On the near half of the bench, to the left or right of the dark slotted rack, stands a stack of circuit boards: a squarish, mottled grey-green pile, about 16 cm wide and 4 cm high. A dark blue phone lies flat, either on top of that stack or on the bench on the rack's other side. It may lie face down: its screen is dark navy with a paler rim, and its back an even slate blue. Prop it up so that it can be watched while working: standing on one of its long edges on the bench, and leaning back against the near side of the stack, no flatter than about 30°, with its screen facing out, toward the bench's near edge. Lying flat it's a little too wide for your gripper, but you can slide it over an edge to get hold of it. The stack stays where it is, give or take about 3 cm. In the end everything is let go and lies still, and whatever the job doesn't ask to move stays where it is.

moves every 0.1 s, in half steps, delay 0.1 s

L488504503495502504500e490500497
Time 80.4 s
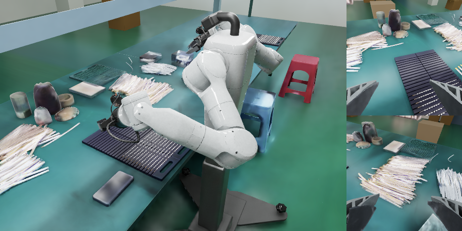C532 R520635644419557511510496599079e627630592 L444638458451557566579496562079e545632412

L457510510485508514500e461502488
L419514524470518527500e424502481
L392510537457526537500e395496476
L378498548451530545500e383486479
L379486551448530549500e384476485
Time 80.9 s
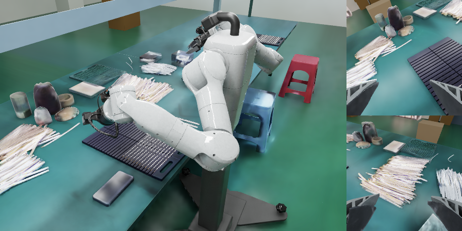C532 R520635644419557511510496599079e627630592 L422640464444562555583537543079e530631409

L396478552451530545500e397468490
L420476543460526537500e419466494
L452484527473516522500e451476498
L482496511490506507500e480490500
L495500504
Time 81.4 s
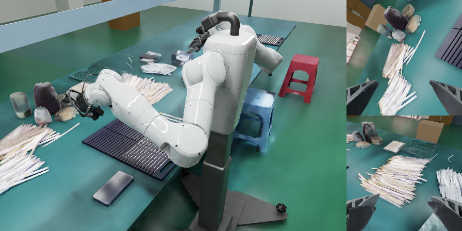C532 R520635644419557511510496599079e627630592 L404636473436561546573567512079e511625406

hold
hold
hold
L496500502498500503500e497498500
L484502508491504508500e488492499
L468508519481512516500e477478498
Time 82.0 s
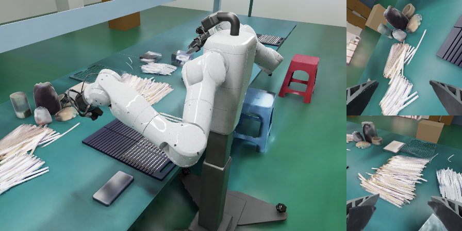C532 R520635644419557511510496599079e627630592 L403636473435561545571570509079e509623406

L457512527471518526500e465466496
L451520538462526531500e458456496
L454530551458536533500e451446498
L461538561452544534500e446436502
L478554566448552533500e445430506
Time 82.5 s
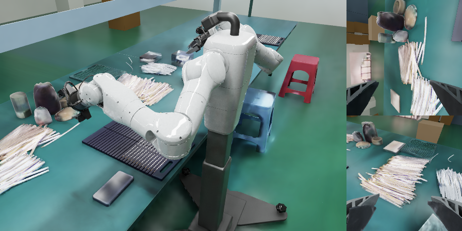C532 R520635644419557511510496599079e627630592 L391640485430555544543583465079e498611406

L499572564444562531500e446422512
L521596548442568524500e448416516
L543614520440572513500e453412522
L562632481437572500500e458414529
L573630437439566491500e463410532
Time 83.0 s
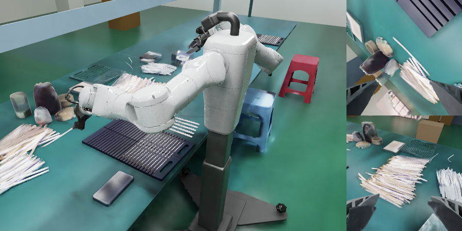C532 R520635644419557511510496599079e627630592 L398664495451569553487554417079e486590411

L579618392439558481500e471412536
L581598353438548473500e478418539
L573566330439538471500e484426538
L565536324444526471500e491434536
L556510332453516472500e495444534
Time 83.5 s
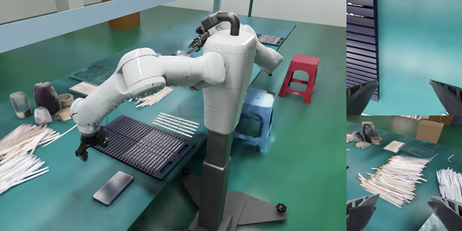C532 R520635644419557511510496599079e627630592 L419686459490597520456514411079e480570420

L544492355461510478500e498454529
L533484390469504484500e499466522
L518488436482502491500e500482513
L506496475494500495500e499494504
L502500494
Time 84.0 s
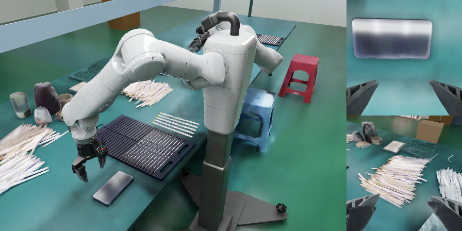C532 R520635644419557511510496599079e627630592 L426683436503600499453500412079e479562425

hold
hold
hold
L509510504
L514518508500502500500
L517520510
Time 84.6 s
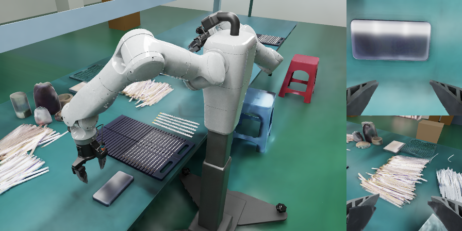C532 R520635644419557511510496599079e627630592 L427685436503600498452500412079e479562425

L519520512e490492517
L519522512e487492520
L519520504498504499500
L520522507
L520522510
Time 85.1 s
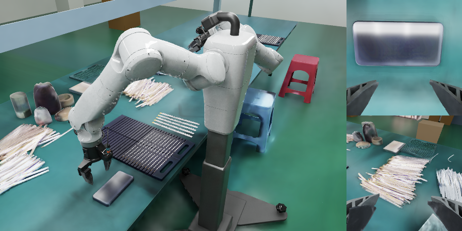C532 R520635644419557511510496599079e627630592 L431690438503600498451499413079e477563427

L519520512
L510524507
L505528504
L503526500
L505520496
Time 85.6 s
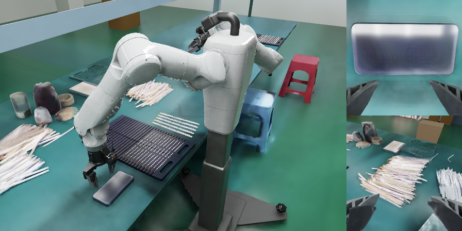C532 R520635644419557511510496599079e627630592 L433695440503600498451500413079e476565426

L510518493
L518510489
L528506486
L528502486
L532502484
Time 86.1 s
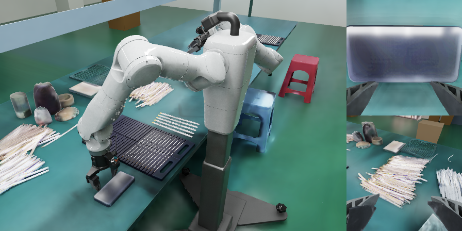C532 R520635644419557511510496599079e627630592 L437698437503600499451500413079e477566425

L529500484
L529500484
L529500484
L531500486
L532502484
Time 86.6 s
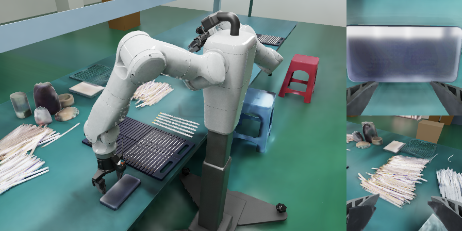C532 R520635644419557511510496599079e627630592 L443697433502600498451500413079e479562424

L532502484
L531502486
L531502486498502499500
L531500486
L531500486
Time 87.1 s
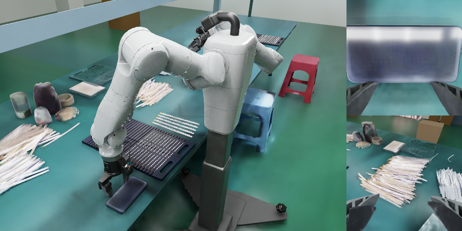C532 R520635644419557511510496599079e627630592 L449697430502600498450499413079e481560425

L531500486
L531502486
L532502484
L531500486
L531500486
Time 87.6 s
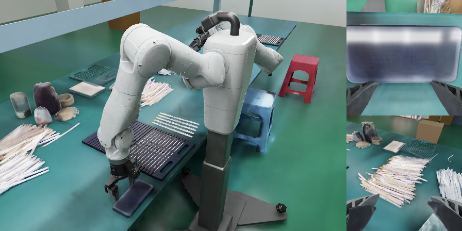C532 R520635644419557511510496599079e627630592 L456697426502600498450499413079e482557425

L531502486
L528502489
L528500489
L530500487
L527500488
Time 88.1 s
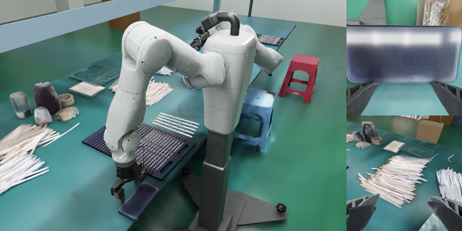C532 R520635644419557511510496599079e627630592 L462697422502600498450499413079e483556426

L526500489
L530502487
L528502489
L511500498
L495498506
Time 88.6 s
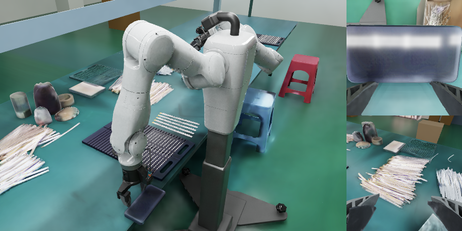C532 R520635644419557511510496599079e627630592 L466697420503600497450499413079e484554426

L494486505
L495476504
L499476502
L504478501503500502500
L507474500505500506500
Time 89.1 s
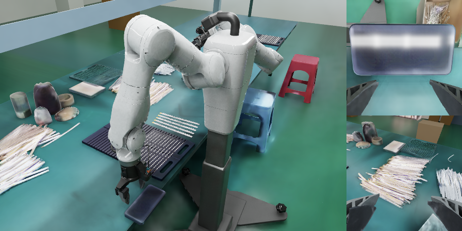C532 R520635644419557511510496599079e627630592 L465693420502600498450500413079e486551428

L507474498506500509500
L510476497507500508500
L510474497505500506500
L507474498504500508500
L504486501
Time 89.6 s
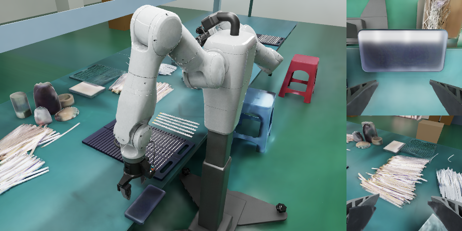C532 R520635644419557511510496599079e627630592 L467686419494600503450500414079e489545430

L506498502
L503500502
hold
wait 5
L509500494508490506500
L520500490516480515500
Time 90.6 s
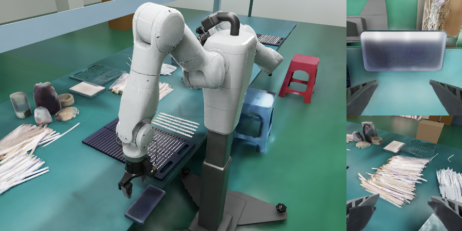C532 R520635644419557511510496599079e627630592 L467685419491599506452501413079e492544430

L521502488512482511500
L524502488513480510493
L521498488518478513493
L522500487511482508495
L519500484512482511495
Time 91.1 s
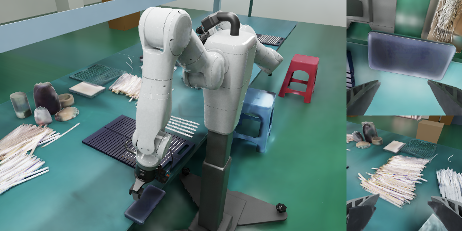C532 R520635644419557511510496599079e627630592 L473685417479596516467508406072e496546425

L520500487518478516500
L520502483513482510500
L520502483513482510500
L519500484518476516500
L518504486511484508500
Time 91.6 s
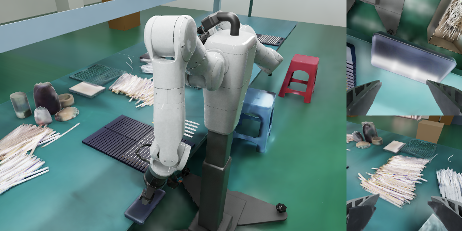C532 R520635644419557511510496599079e627630592 L477684415462589526482520404068e500550419

L518504486512484507494
L515502486521478516494
L524506485524474515494
L524508485525474514500
L520508487528478513500
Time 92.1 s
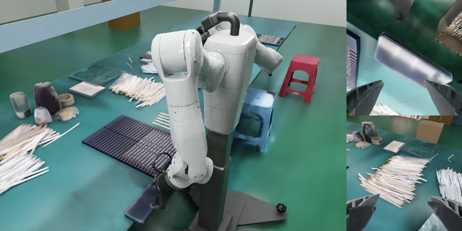C532 R520635644419557511510496599079e627630592 L481685413446578533497537407061e505559410

L520510490528478513500
L517510490526478512500
L518510493529478512500
L516510492528478513500
L518512493528480513500
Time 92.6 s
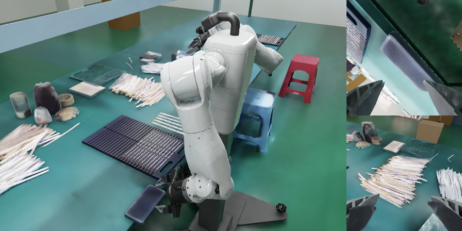C532 R520635644419557511510496599079e627630592 L485686411430560539508561421060e512572402

L516514495529480512495
L514514495529478512495e566552479
L510514497530478513500e592546481
L505514494529476514500
L501516498528478516500
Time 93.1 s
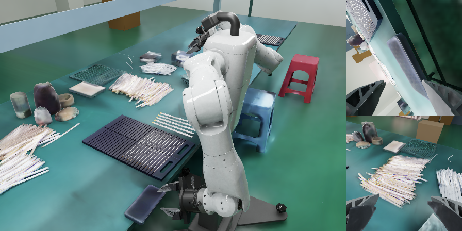C532 R520635644419557511510496599079e627630592 L489688411416540537513581443056e526586398

L502516497529478514500e596554505
L501510498517488508500e577530508
L496508495513486510500
L494510495519484512500
L500512497518486509500
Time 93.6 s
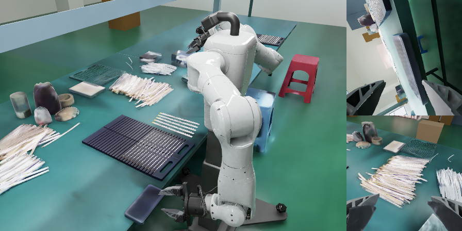C532 R520635644419557511510496599079e627630592 L489691411408524531512592463056e543597400

L500510497515488506500e560534520
L500510497515488506500e566534525
L496506489513484510500
L494506495511488508500
L500508497512490507500
